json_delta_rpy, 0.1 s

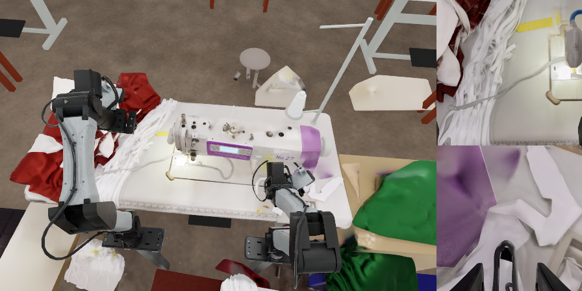R 231 -342 51, 42 -66 -62, -84 -54 1, 37. L 273 292 313, 47 0 -88, -1 -100 -1, 98. Camera -190 -45 964, 54 3 -84, 8 -100 2

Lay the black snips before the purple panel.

{"right": {"position": {"x": -0.3, "y": -0.6, "z": -4.8}, "rotation": {"roll": -0.1, "pitch": 0.5, "yaw": -0.1}}}
